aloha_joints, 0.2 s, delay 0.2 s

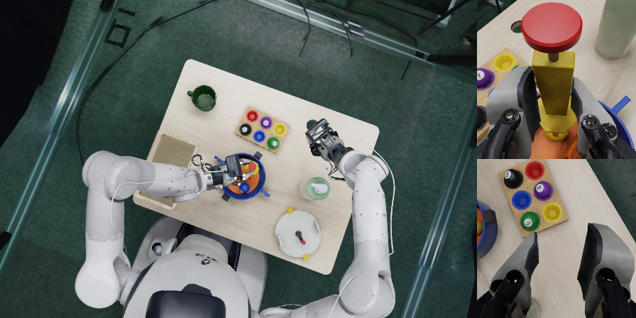R joints -142 60 114 -73 25 -41 12, 585 -172 267, 37 64 -67, 86 -51 -1, 34. L joints 158 78 -115 -115 -30 14 50, 425 -27 186, 55 -78 -30, -82 -57 0, 25. Camera 334 -13 1535, 8 3 -100, 34 -94 0
[2.762, 1.354, -2.013, -1.998, -0.516, 0.249, 0.873, 0.20, -2.481, 1.046, 1.983, -1.279, 0.429, -0.722, 0.217, 0.27]

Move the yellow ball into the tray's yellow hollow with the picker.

[2.748, 1.384, -1.991, -1.998, -0.544, 0.233, 0.899, 0.00, -2.512, 1.039, 2.036, -1.249, 0.424, -0.722, 0.227, 0.28]
